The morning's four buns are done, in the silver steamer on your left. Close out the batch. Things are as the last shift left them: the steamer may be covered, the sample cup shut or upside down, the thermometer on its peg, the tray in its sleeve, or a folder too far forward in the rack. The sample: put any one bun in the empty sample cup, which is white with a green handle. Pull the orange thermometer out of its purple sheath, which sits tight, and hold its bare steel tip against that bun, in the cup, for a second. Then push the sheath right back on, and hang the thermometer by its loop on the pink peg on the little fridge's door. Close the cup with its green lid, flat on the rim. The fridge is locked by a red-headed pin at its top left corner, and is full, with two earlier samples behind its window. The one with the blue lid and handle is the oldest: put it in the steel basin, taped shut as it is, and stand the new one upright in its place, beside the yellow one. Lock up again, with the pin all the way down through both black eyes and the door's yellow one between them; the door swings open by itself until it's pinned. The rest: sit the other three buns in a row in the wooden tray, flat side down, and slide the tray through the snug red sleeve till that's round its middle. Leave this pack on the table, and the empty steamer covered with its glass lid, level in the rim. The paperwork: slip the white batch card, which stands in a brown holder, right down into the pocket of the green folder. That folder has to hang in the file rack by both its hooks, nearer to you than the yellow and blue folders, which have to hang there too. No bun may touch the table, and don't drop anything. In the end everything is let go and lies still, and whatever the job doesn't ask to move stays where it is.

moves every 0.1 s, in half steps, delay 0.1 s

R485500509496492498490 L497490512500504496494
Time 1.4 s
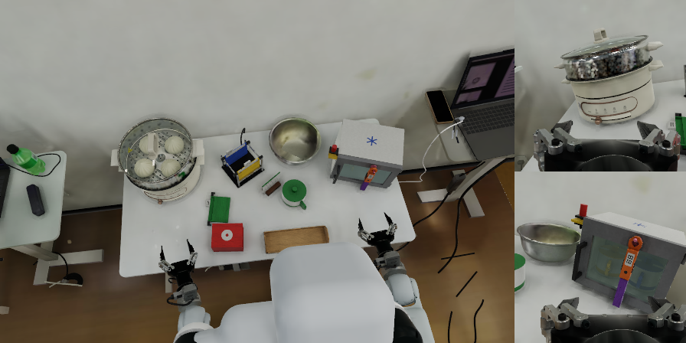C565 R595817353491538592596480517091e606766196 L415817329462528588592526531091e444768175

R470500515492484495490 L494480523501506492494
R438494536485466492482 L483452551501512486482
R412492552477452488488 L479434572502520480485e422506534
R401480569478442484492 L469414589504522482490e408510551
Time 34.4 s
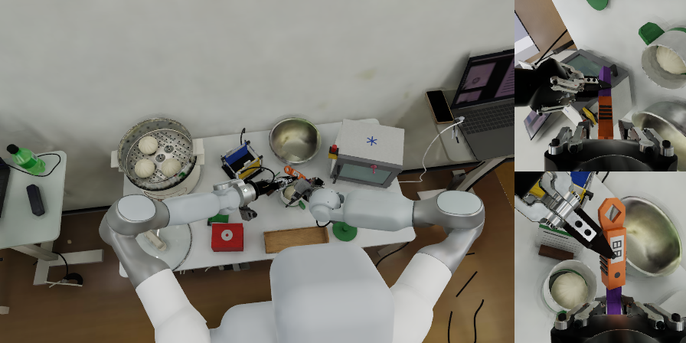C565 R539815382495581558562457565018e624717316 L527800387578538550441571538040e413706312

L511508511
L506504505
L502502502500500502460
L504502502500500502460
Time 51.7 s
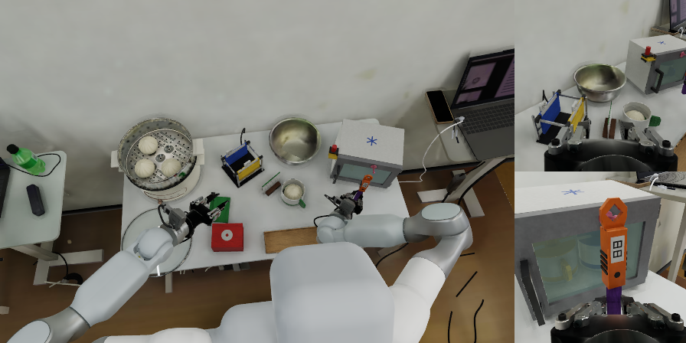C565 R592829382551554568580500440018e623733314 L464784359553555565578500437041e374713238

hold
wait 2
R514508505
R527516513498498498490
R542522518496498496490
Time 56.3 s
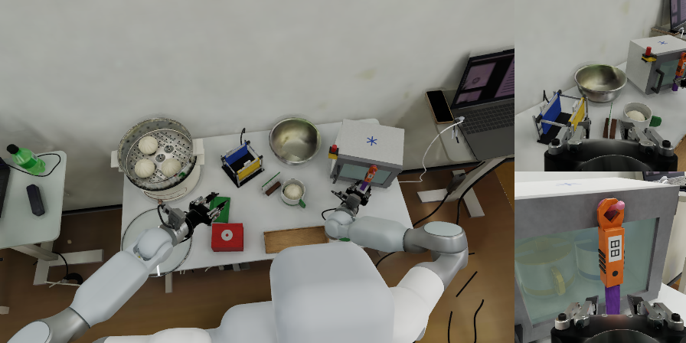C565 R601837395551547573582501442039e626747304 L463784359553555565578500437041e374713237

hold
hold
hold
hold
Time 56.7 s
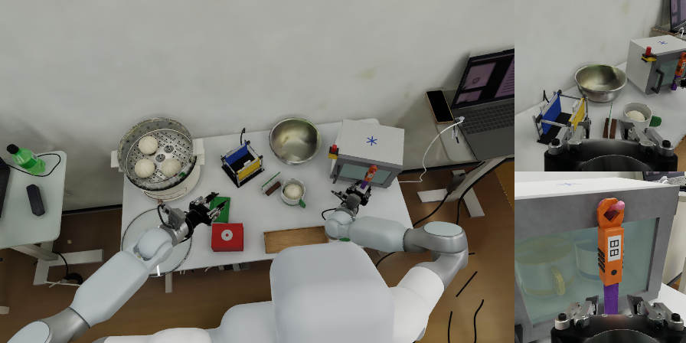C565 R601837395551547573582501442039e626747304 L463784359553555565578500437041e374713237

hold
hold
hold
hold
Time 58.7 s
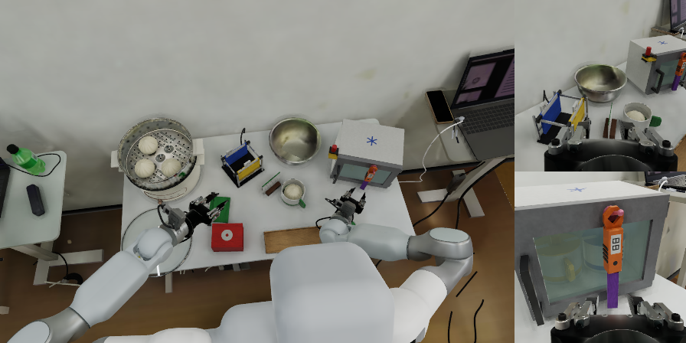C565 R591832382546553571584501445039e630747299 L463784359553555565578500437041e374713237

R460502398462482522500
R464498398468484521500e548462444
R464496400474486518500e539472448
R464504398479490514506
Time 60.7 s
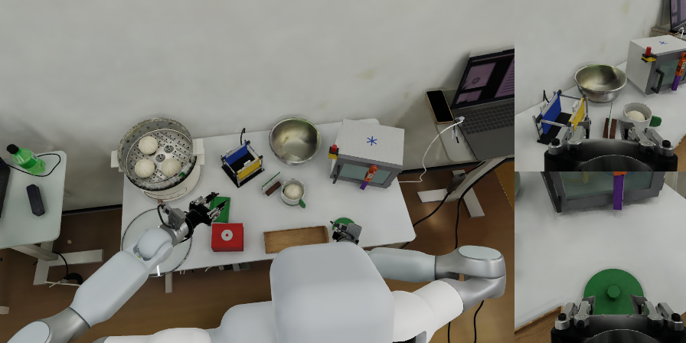C565 R576842346519583552592503462047e641740286 L463784359553555565578500437041e374713237

R510546519
R507532515
R503516508
R502508502
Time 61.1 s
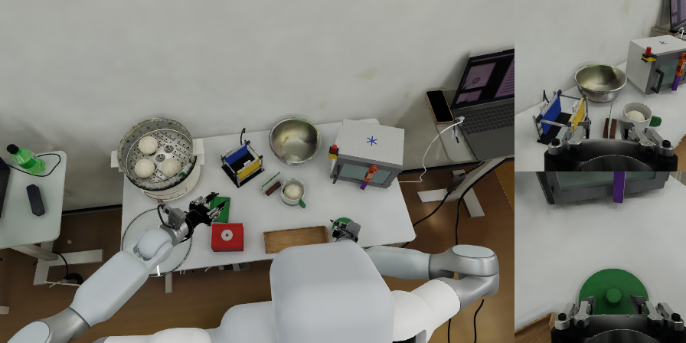C565 R577850350519583552592503462047e640743287 L463784359553555565578500437041e374713237

R500504500500500502460
R502504500500500502460
R504502500500500500464
R506500503500502498481
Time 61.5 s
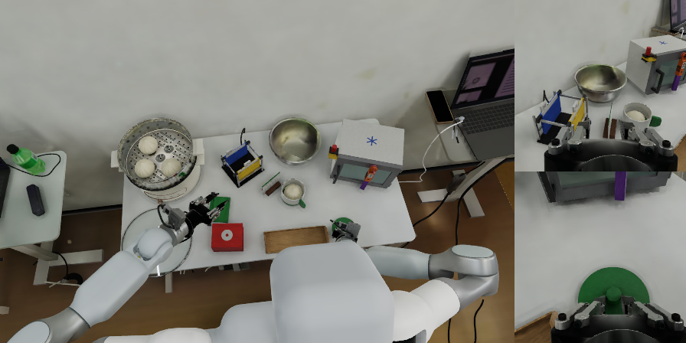C565 R577851350518583552592504462020e639743287 L463784359553555565578500437041e374713237

R504500502500502498481
R500500502500500500481
hold
hold
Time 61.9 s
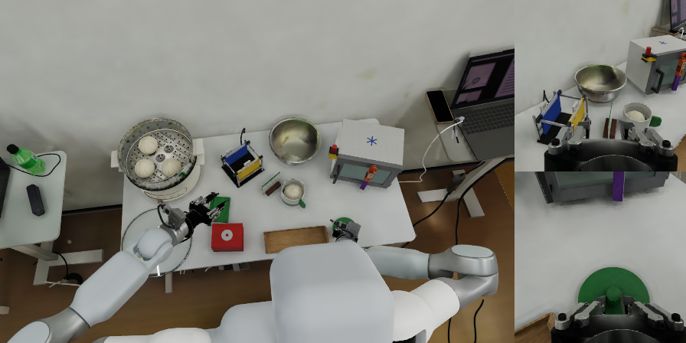C565 R577851350519583552592503461020e639743287 L463784359553555565578500437041e374713237

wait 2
R500484500
R500468500
R496436518
R493414533502498500490
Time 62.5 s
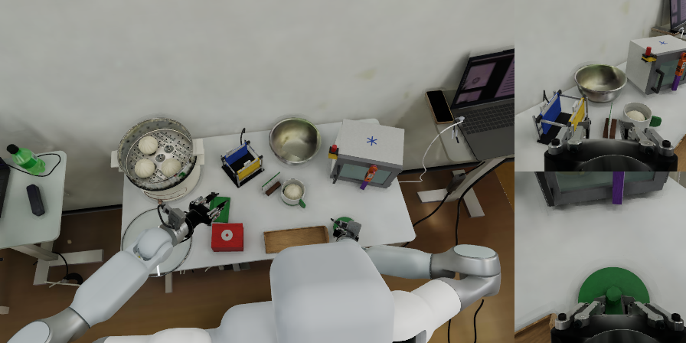C565 R578847350519584551592502461020e640741287 L463784359553555565578500437041e374713237

R486402565504494502490
R482402581504492502490
R481398593506494501490
R479400590504494500490e492490521
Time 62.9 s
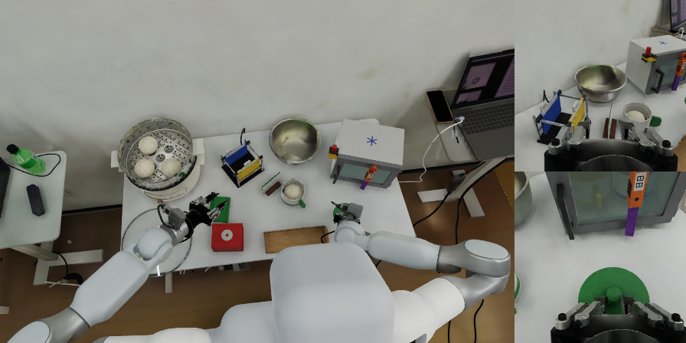C565 R575830361517584551594502466020e642735288 L463784359553555565578500437041e374713237

R469402589504492502490e487496527
R463406589504492502490
R436420576504488500490
R411430568506484501490
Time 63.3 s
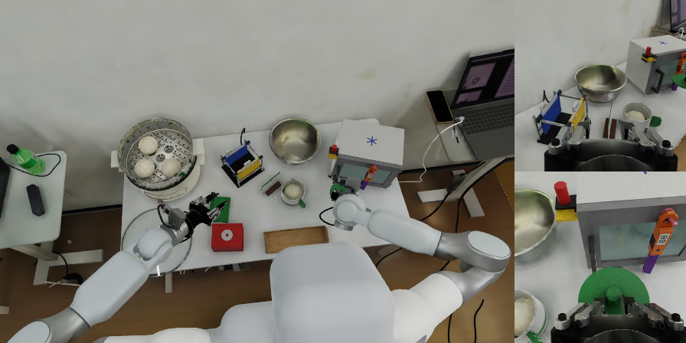C565 R570813376514584552596502471020e638734294 L463784359553555565578500437041e374713237

R381456544504480502490
R372472532502480502490
R378510496500480502490
R389538469502484502490
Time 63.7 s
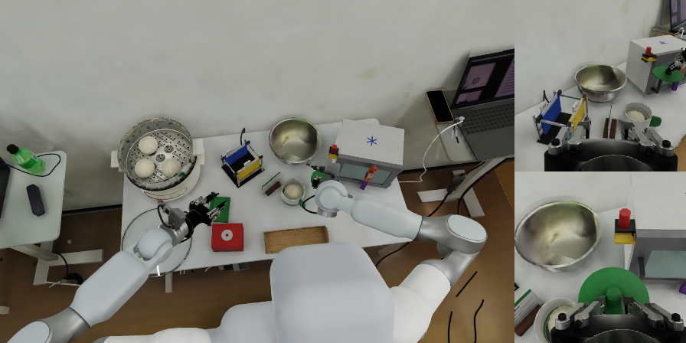C565 R549806384507583555599503483020e629738306 L463784359553555565578500437041e374713237

R407566443500488502490
R413578429498488502490
R423580426496488500490e456536518
R425576428496490500490e454534520
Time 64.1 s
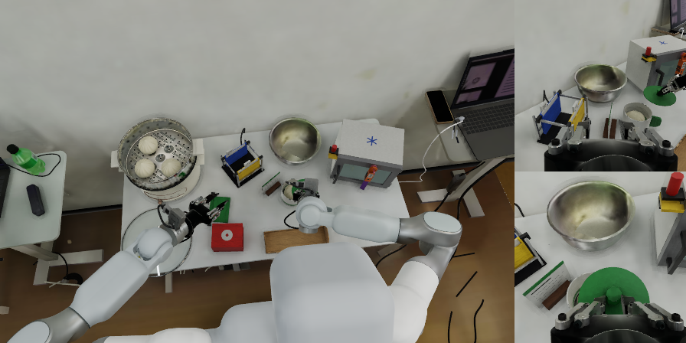C565 R533818375503583556599503490020e620746311 L463784359553555565578500437041e374713237

R445552450500492500490
R461536464500494500490
R482518482
R491506491
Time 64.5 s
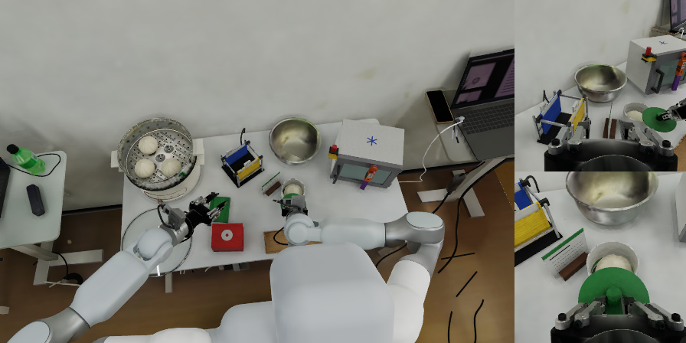C565 R523827366500583556600503495020e613750313 L463784359553555565578500437041e374713237

hold
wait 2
R501500512498500502490
R501502526494500501490
R509500555492500499490
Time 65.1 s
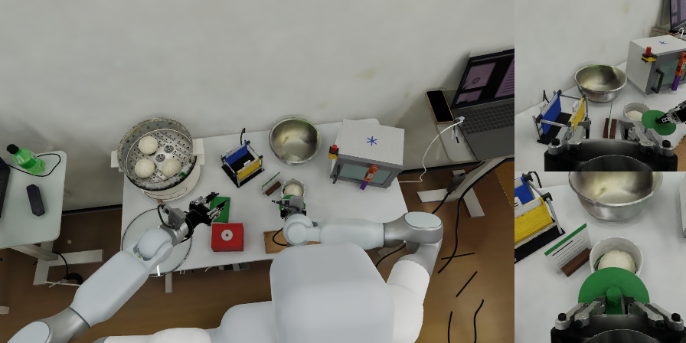C565 R522828366500584554600503496020e613751314 L463784359553555565578500437041e374713237

R511498573490500501490
R507494555494502501490
R509494553496504502490e492474519
R503502551492500501490e488474523
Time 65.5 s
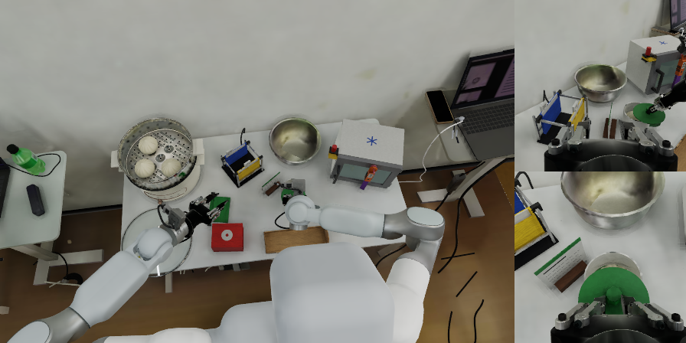C565 R524829376499588548600504495020e612748316 L463784359553555565578500437041e374713237

R509496555494500499490
R504506539496500500490
R499516528496500500490
R498514516
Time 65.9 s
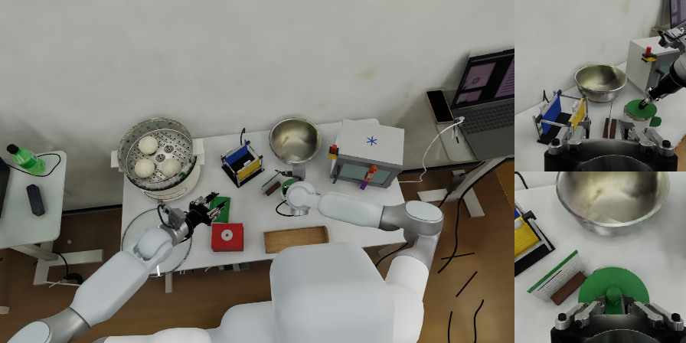C565 R525830385500590544600503495020e610745319 L463784359553555565578500437041e374713237

R497514508
R496516502
R500514498
R498508498
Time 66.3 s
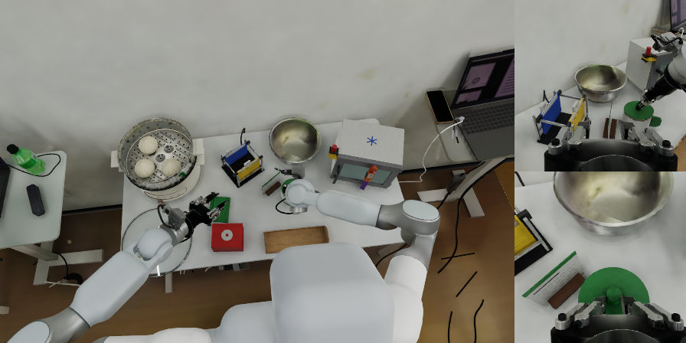C565 R525833387500590544600503495020e609745319 L463784359553555565578500437041e374713237

R498506496e500492504
R500506498e500490504
R500504500
R500504502
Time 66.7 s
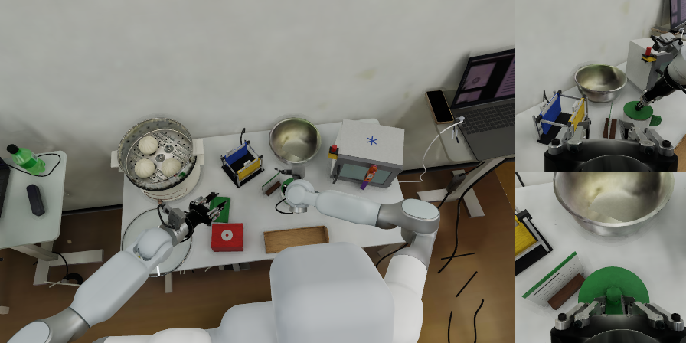C565 R525833387500590544600503495020e609745320 L463784359553555565578500437041e374713237

R500504502
R500506498508500501490
R501510494514500499490
R499514486516498500490
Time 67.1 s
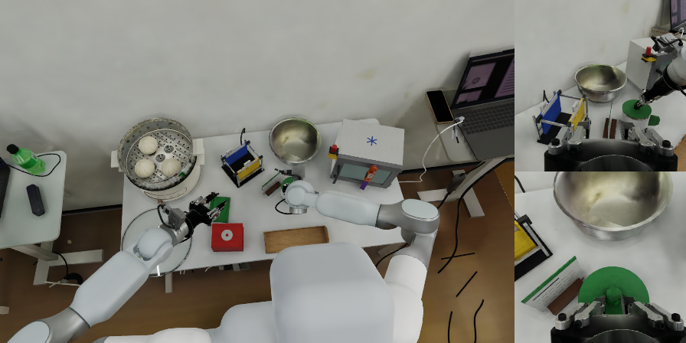C565 R525834388500588548600503494020e609745320 L463784359553555565578500437041e374713237

R499512488518498500490
R499510488508500499490
R499508486
R501506488498500500518
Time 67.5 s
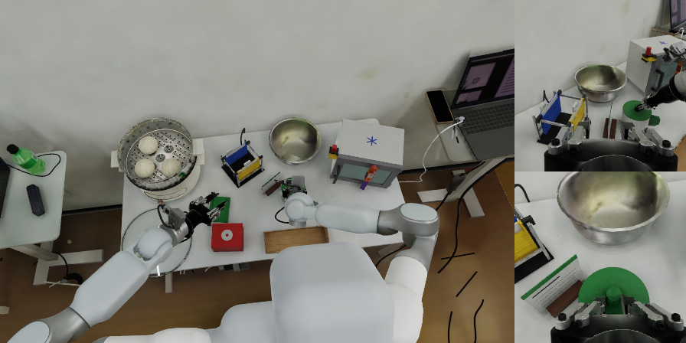C565 R525835387500583556600503495020e610747318 L463784359553555565578500437041e374713237

R501506490498500500518
R501506492498500500515
R500502496500500500505e500492504
Re502492504
